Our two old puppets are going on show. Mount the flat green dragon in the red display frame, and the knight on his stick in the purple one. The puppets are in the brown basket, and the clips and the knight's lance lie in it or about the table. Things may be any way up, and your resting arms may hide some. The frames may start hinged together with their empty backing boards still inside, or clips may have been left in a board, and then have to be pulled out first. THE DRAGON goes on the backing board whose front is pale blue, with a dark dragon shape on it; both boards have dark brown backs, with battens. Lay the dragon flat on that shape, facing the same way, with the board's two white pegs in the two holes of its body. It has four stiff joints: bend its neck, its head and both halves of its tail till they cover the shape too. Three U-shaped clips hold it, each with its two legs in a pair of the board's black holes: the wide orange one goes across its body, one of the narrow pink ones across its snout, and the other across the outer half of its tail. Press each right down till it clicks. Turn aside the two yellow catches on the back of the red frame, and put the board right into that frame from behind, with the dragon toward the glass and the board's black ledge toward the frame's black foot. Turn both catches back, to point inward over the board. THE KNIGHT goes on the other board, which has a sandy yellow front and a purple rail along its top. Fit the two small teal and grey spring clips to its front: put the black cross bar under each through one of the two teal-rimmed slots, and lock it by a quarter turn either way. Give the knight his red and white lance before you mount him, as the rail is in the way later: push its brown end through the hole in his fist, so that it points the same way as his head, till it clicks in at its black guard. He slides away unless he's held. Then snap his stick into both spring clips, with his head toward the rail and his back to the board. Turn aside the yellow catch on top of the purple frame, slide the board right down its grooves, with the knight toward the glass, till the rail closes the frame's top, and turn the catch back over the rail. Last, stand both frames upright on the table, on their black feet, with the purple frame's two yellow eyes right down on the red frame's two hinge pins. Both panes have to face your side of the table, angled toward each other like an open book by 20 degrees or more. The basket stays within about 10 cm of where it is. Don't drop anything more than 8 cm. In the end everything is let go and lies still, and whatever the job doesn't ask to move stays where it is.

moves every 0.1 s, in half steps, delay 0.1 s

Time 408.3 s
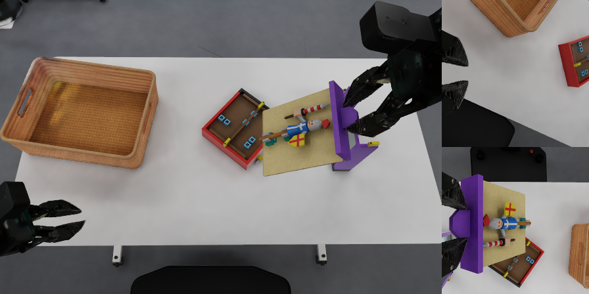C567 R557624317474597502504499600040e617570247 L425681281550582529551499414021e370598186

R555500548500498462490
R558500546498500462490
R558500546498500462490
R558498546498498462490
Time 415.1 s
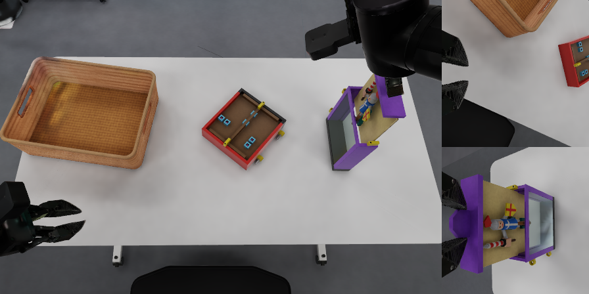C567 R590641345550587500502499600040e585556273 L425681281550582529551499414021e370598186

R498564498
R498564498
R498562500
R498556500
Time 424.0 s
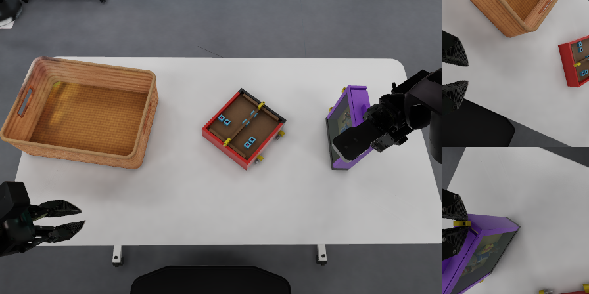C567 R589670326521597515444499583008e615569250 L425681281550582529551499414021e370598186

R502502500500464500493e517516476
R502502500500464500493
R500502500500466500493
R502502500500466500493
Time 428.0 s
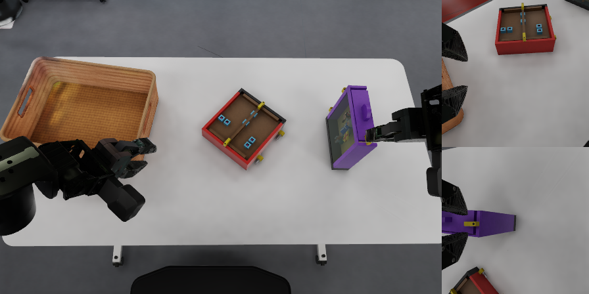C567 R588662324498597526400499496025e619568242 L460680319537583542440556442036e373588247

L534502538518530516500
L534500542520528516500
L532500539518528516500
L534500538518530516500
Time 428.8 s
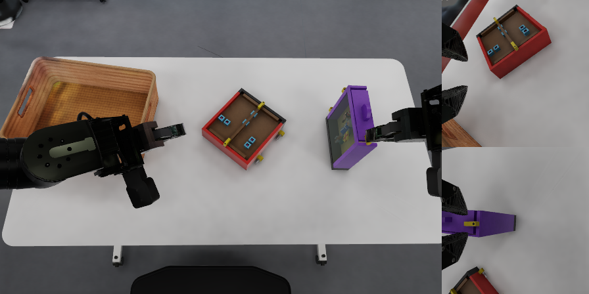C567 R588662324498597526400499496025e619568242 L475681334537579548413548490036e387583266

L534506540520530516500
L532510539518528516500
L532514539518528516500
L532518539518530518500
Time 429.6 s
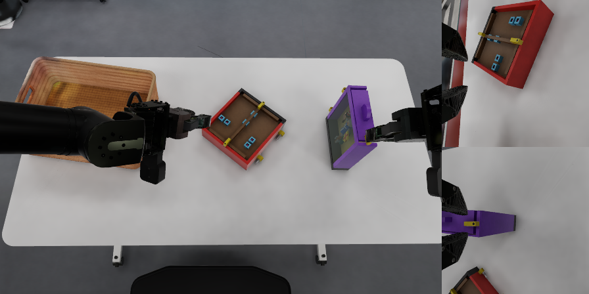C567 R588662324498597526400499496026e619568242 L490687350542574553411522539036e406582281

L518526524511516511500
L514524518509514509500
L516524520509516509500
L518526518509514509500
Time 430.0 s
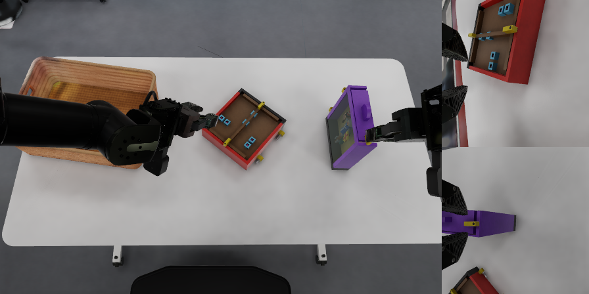C567 R588662324498597526400499496026e619568242 L494692355543572554416512553036e415585284

L513520515507510507500
L507512509504506504500
L505508509504506504500
L507510509506508505500
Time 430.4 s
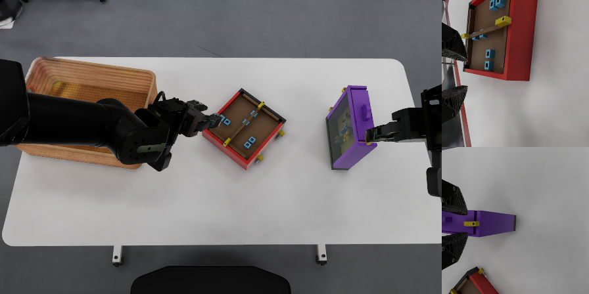C567 R588662324498597526400499496026e619568242 L496696358544572554419506558036e419587286

L507512507504506504500
L507512507504506502500e504518500
L509510509504508502500e502520500
L505512507504506502500
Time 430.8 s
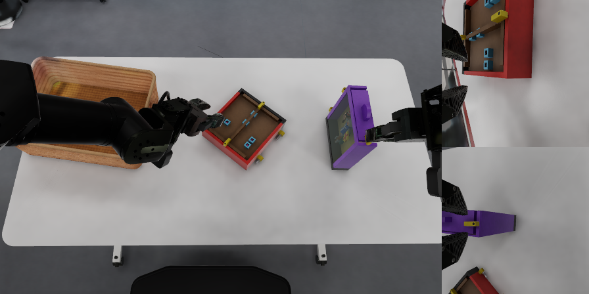C567 R588662324498597526400499496026e619568242 L498698360545571554422501563036e421589287

L505504507
L504502500
hold
hold
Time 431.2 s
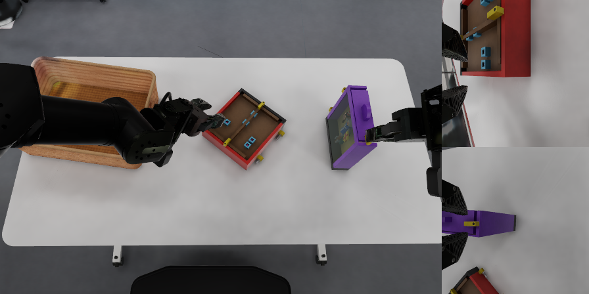C567 R588662324498597526400499496026e619568242 L499699360545571554423500564036e422591287

L511514511500500500489
L518526520500500500489
L520530520498500500492
L509518511
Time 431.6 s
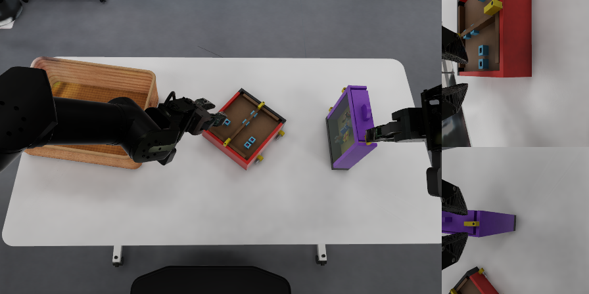C567 R588662324498597526400499496026e619568242 L501702363545571554423500564028e425594287

L507512511e502524498
L509514511e502528496
L507514511
L507512509
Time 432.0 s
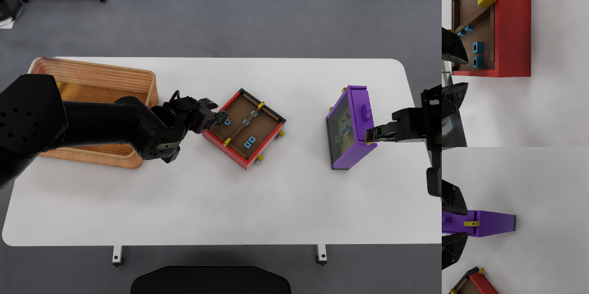C567 R588662324498597526400499496026e619568242 L502705365545571554423500564027e427599287

L508508505
L506508505
L507510507
L507512507e502524496
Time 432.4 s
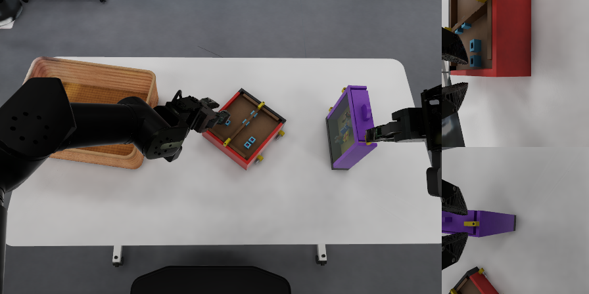C567 R588662324498597526400499496026e619568242 L503707367545571554423500564027e429601287

L506508505e496522496
L502502502500498498474
L500500502500498500474
L500500500500500500482
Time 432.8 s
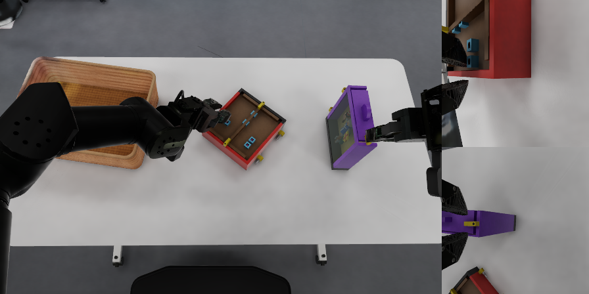C567 R588662324498597526400499496026e619568242 L504708367545571554423500564014e429604286

L500500500500500500492
L500500500500500500492
L500500500500500500492
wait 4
L500472496
L501444494498498500492
L508426483486492501492
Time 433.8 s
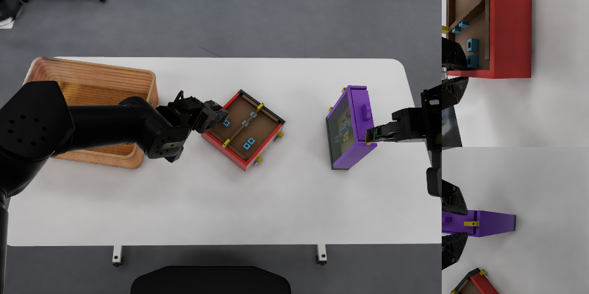C567 R588662324498597526400499496026e619568242 L504707366544572553423500564009e428601287

L515420473476486500492
L520426462472484501492
L514434461472484503492
L516444459472484501492e504468500
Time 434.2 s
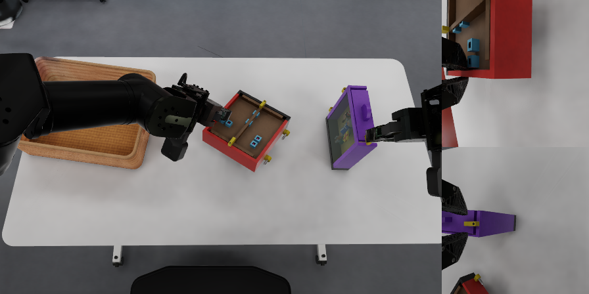C567 R588662324498597526400499496026e619568242 L504695358537583543416510554009e426590288

L518452460472484501492e508480501
L514466459470482501492
L512472463472482503492
L514480463472482503492
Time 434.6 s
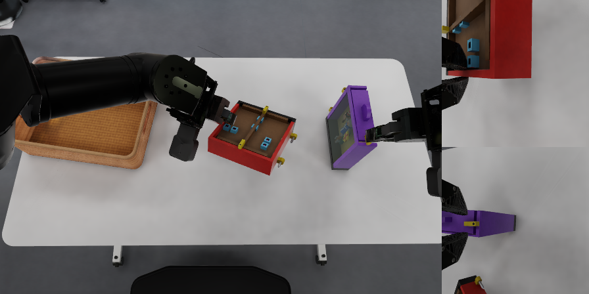C567 R588662324498597526400499496026e619568242 L506689347530592526410518540009e429586288

L514488461470482501492
L512492461470482501492
L510494459470482503492
L512494457470482503492
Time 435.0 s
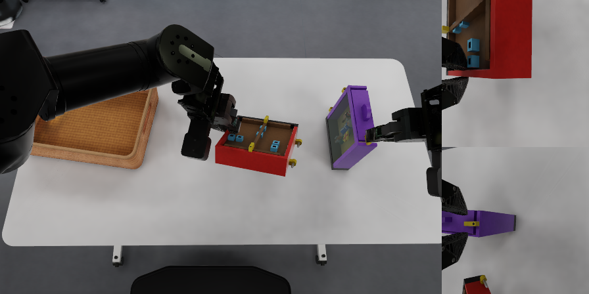C567 R588662324498597526400499496026e619568242 L507687337525596508405523523009e434587289

L510496457470482503492e516532500
L509498455470482503492e514538499
L515496453468482501492
L517494453468482501492
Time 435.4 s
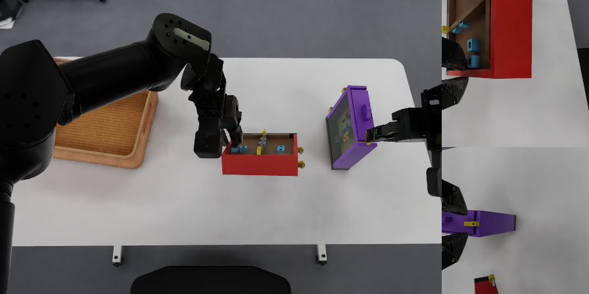C567 R588662324498597526400499496026e619568242 L508687327522597489403522505009e438592289

L513496455470482503492
L509498453470482503492
L513498453468482503492e503540494
L511502453468482503492e503546492
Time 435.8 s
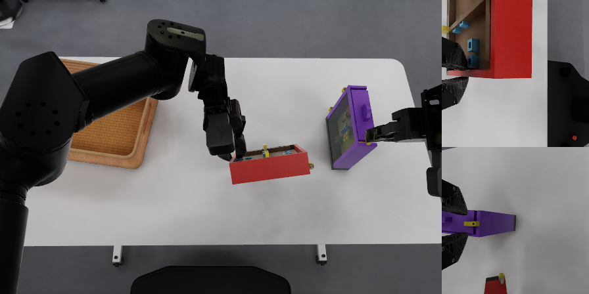C567 R588662324498597526400499496026e619568242 L510687317521593469402518488009e440598288

L517504451468480501492
L515508451468482501492
L513512453468484501492
L509508471480490500492
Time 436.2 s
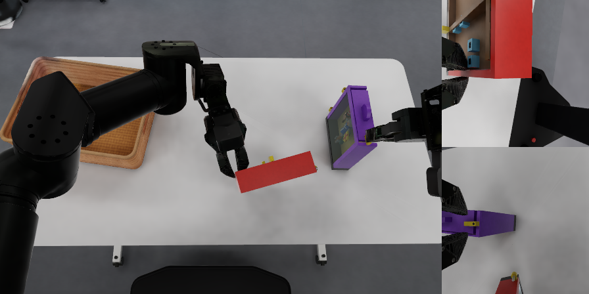C567 R588662324498597526400499496026e619568242 L512689307524584451405511472009e441605287

L508508477486492501492
L510506477484490500492
L509510475482490500492
L508506481486492501492
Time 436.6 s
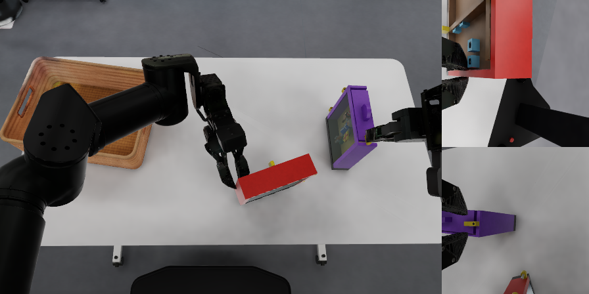C567 R588662324498597526400499496026e619568242 L512691301526578443407505464009e441610286

L507500491492494499492
L507498491494496499492e495518493
L507500489492496499492e495520493
L512500485490494497492
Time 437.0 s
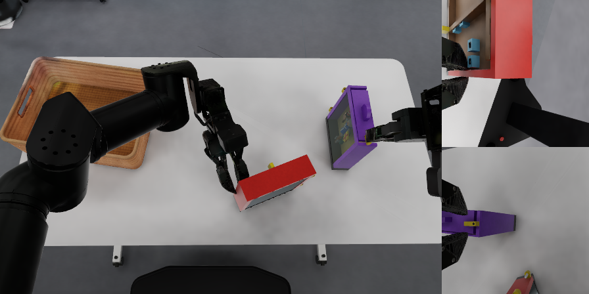C567 R588662324498597526400499496026e619568242 L512693299527575439408501461009e441614284

L509500489492494499492
L507500489492496499492
L507498491494498499492
L506496497
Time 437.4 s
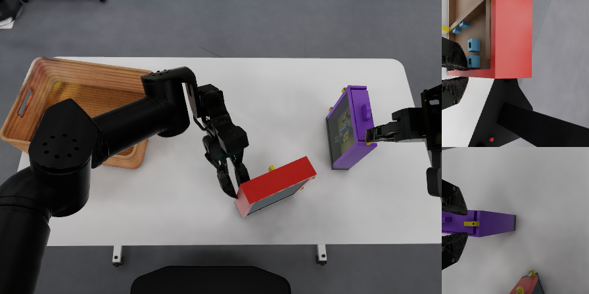C567 R588662324498597526400499496026e619568242 L513694296529571436409499458009e441616284

L506494501
L506494501
L506494501
L506494501
L504494500
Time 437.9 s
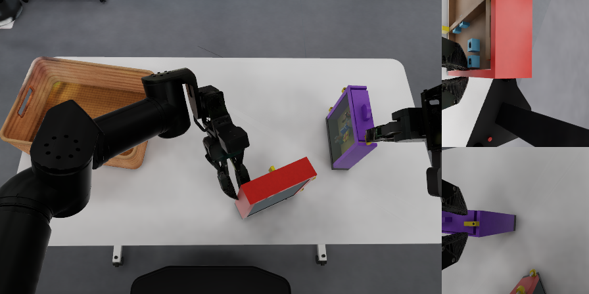C567 R588662324498597526400499496026e619568242 L514694296529571435410499457009e441616283

L502496502
hold
hold
hold
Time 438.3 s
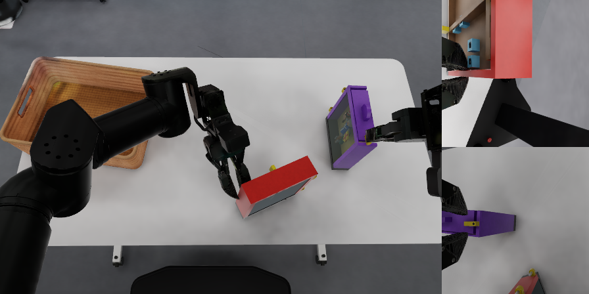C567 R588662324498597526400499496026e619568242 L514694296530570436410499457009e442616283

hold
L500506500
L500512500
L500514498
L498516498498498500492
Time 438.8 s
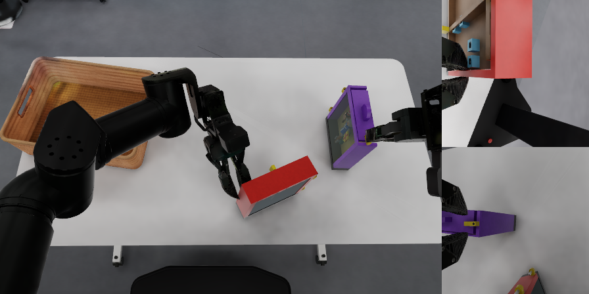C567 R588662324498597526400499496026e619568242 L514695296530570436410499457009e442617283

L498516500
L498516500
L500508498
L500504498
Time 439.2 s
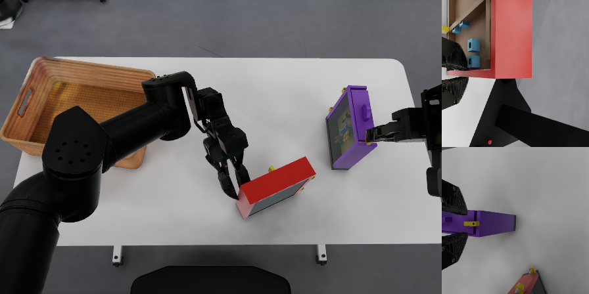C567 R588662324498597526400499496026e619568242 L514697296531570435410500457009e444619282

L498504498
L498504498
L498504498
L498504498
L498504500
L498504500
L498504500
L498504500
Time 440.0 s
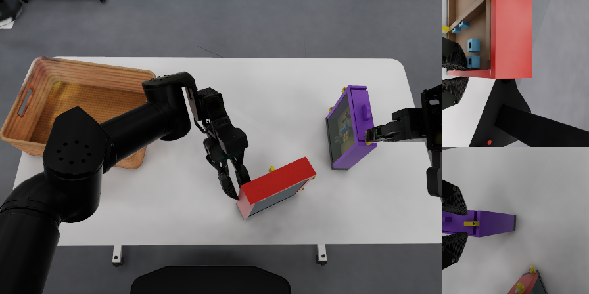C567 R588662324498597526400499496026e619568242 L514697296531570435410500457009e444619282

hold
hold
R500504522504502500540 L498502500500500500517
R502506544506504499540 L498502500500500500517
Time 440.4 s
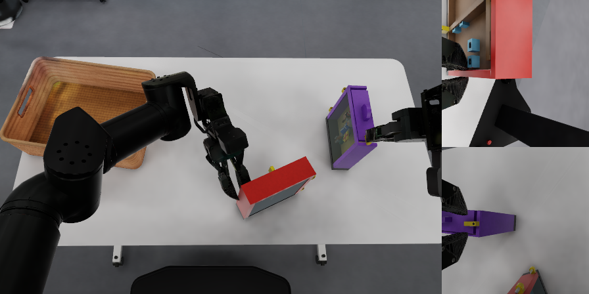C567 R588662325497596527400498496030e619568243 L514697296531570435410500457009e445619282

R503508551506506497538 L495492510500500500515
R502508544504504498520 L492482517500500500507
R501508534502504500509 L492478519
R501506530502502498500 L494480518
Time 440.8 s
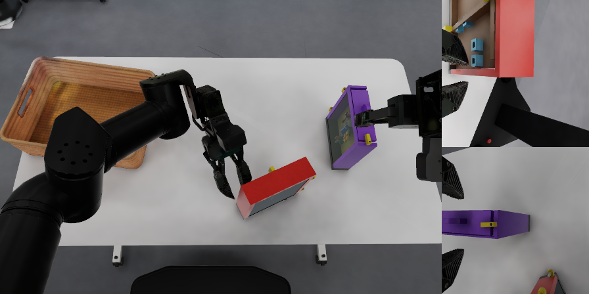C567 R588663334499595531400499500071e616567248 L513696298531569435410499457024e445619282

R498504516 L497488510
R499504512502502498500e497508506 L497488510
R501504514e499508506 L497486512
R501504514 L497484514
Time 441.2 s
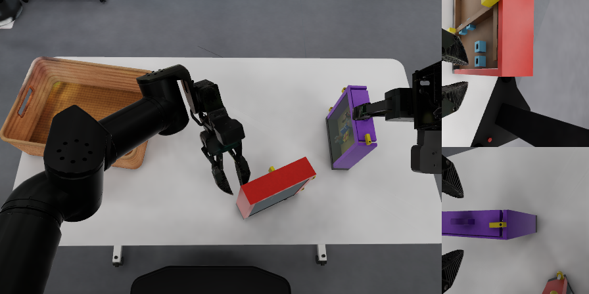C567 R588663338500595532400500501072e614567250 L512693300531569435410499457024e445618282

R501504514502500500500 L497484512
R499504514 L495486512
R501506514502502498500 L497486512
R499504512 L499488508
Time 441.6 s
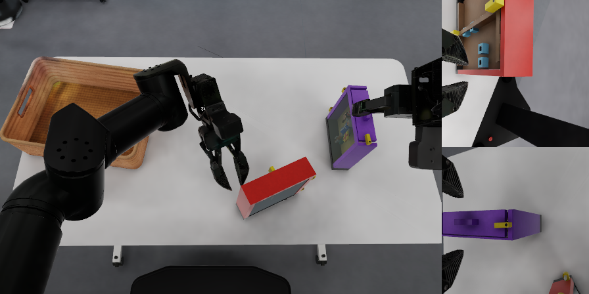C567 R588664341500594533400499502072e614568252 L511691302531570435410499456024e446618283

R498502504 L499492506
L500496502
hold
hold
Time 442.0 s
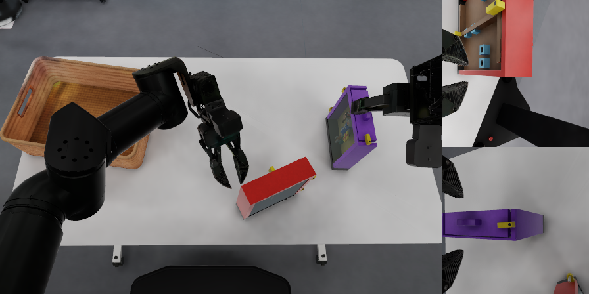C567 R588664342501594534400500502072e613568253 L511690303531570435410499457024e446617283

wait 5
R501520506500500500494
R501534512500500500494
R501540510498500500495
R502522504
R502518502
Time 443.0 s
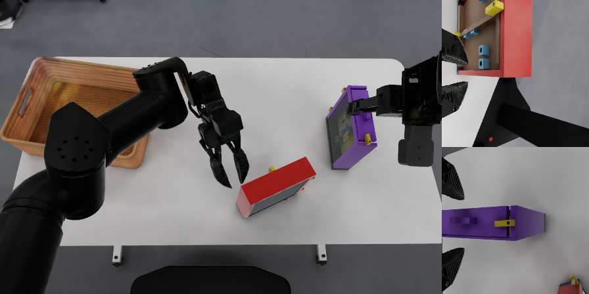C567 R588669344501594534400500503067e612569255 L511690303531570435410499457024e446617283

R501518506
R502522504
R504518504
R502512502
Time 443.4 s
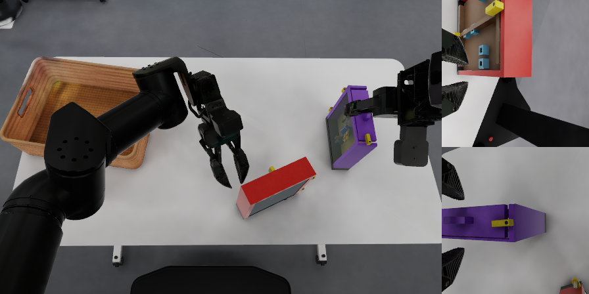C567 R588673345501594534400500503067e611571257 L511690303531570435410499457024e446617283

R502510502
R502514502
R502516504
R502512502
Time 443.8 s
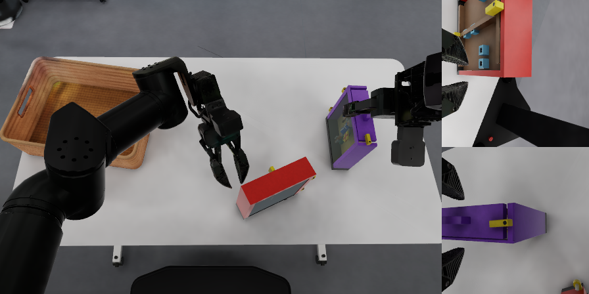C567 R588675346501594534400500503067e610571258 L511690303531570435410499457024e446617283

R502506500500500500460
R502502500500500500460
R502502498500500500460
R502502498500498500460
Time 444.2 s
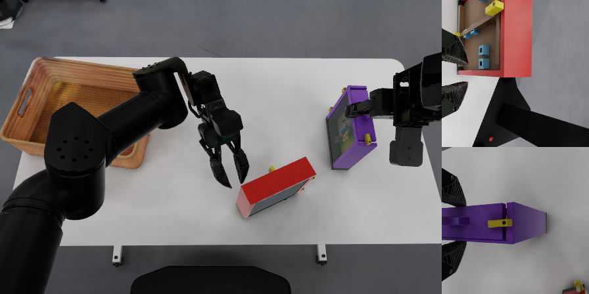C567 R588676346501594534400500503047e610572259 L511690303531570435410499457024e446617283

R502502498500498500460
R502502498500500500460
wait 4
R500474496
R500446496500498500490
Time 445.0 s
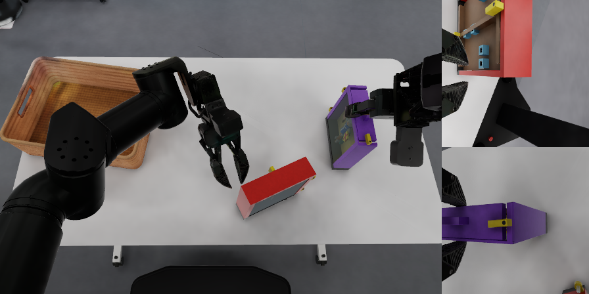C567 R588675345501594533400500502047e610571258 L511690303531570435410499457024e446617283

R499444492502484500490
R495456485506470501490
R495476471504464502490
R493484471502464502490
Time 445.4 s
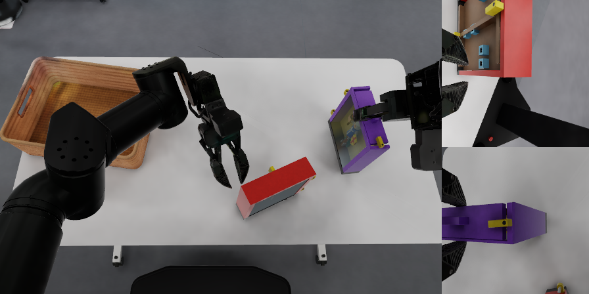C567 R589669340496595532401500487047e613569253 L511690303531570435410499457024e446617283

R495486473502464500490
R495488471502464500490
R495488471504464502490e524516464
R493488469504464502490e524520462
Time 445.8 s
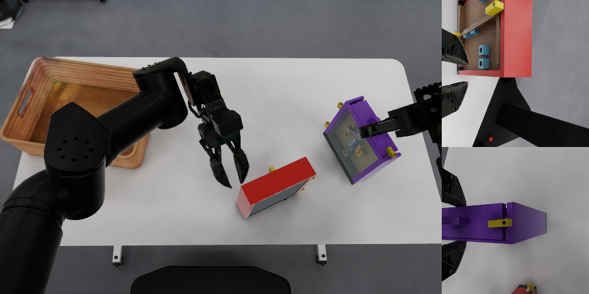C567 R589669332487595530408500461047e617570247 L511690303531570435410499457024e446617283

R491488471502466502490
R491488471502464502490
R495488471504464500490
R495490469504464502490
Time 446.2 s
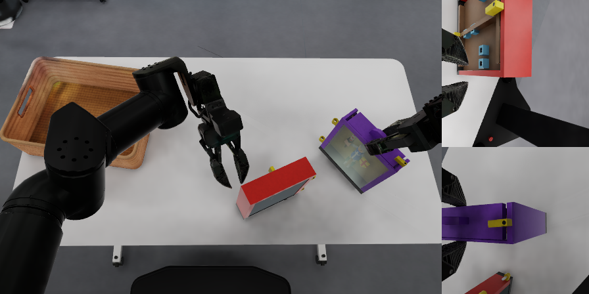C567 R589669325479595525421499439047e621573239 L511690303531570435410499457024e446617283

R493488471502464502490
R495490471502464500490
R495490469504464500490
R495492467504464502490
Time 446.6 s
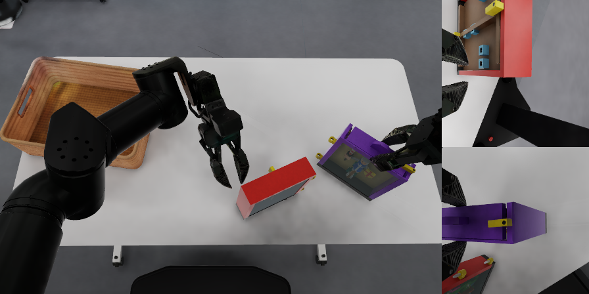C567 R589668317473595519440499420047e625577232 L511690303531570435410499457024e446617283

R495492469502464502490
R495490469502464502490
R495490473504468500490
R494492479504474500490
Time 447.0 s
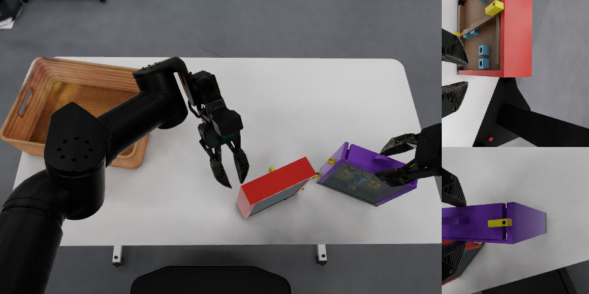C567 R588668309469594511463498407047e627584224 L511690303531570435410499457024e446617283

R495492489502482502490
R490492497502492500490
R490492503
R483492504
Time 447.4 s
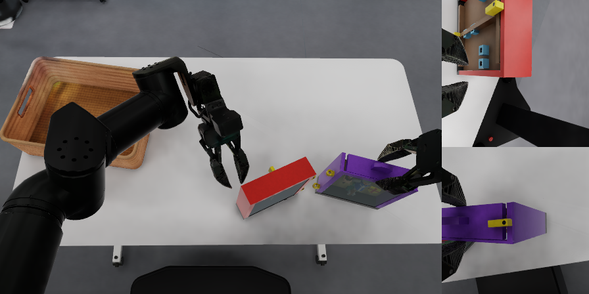C567 R587669305467594507473498404047e627588221 L511690303531570435410499457024e446617283

R485490507
R485490505502496500490
R485490505
R491492505
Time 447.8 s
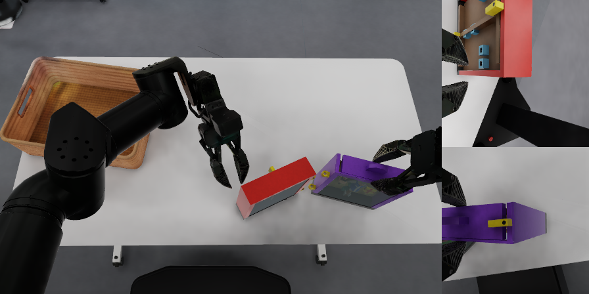C567 R584668305467594507474499403047e627587221 L511690303531570435410499457024e446617283

R497494506
R499494506
R499494506
R499492506
R499492506
R499494506
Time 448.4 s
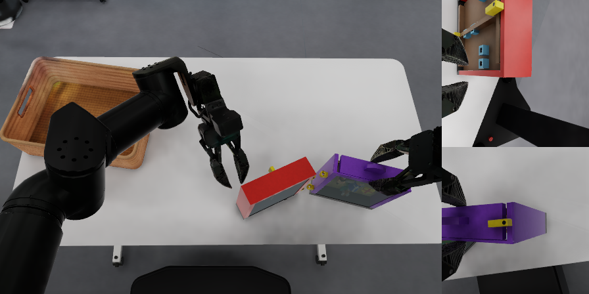C567 R583668305467594507475499403047e627587222 L511690303531570435410499457024e446617283

R500496504
R500498502
R500498502
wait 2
R496502504
R491506505
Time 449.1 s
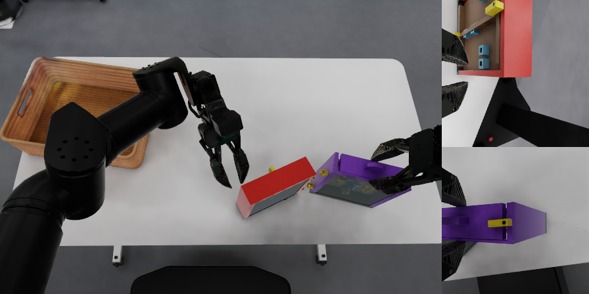C567 R583667306467594508475499403047e627586222 L511690303531570435410499457024e446617283

R492510503
R492512499
R490512501
R490512501
